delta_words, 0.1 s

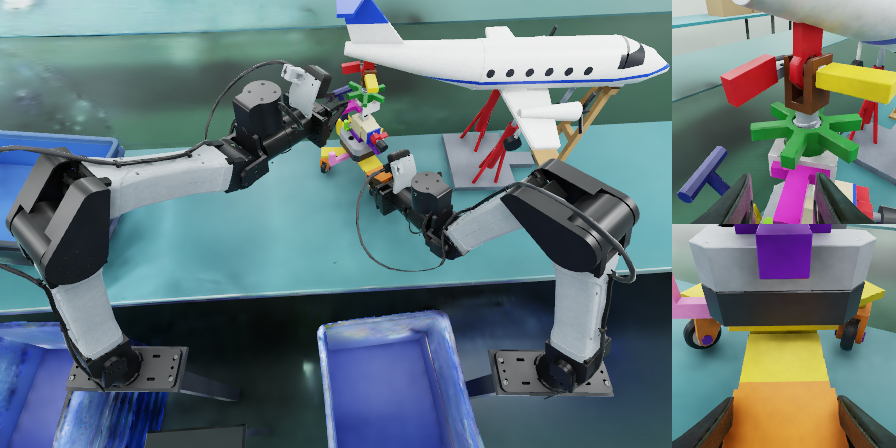R 97 653 499, -48 27 84, 87 0 49, 50. L -4 471 539, 69 12 71, 72 0 -70, 32. Camera 714, -1 87 49, 100 1 0

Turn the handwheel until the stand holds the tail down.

R right 3 up 2 away 6 cw 1 close 12 L tipaway 0 open 1
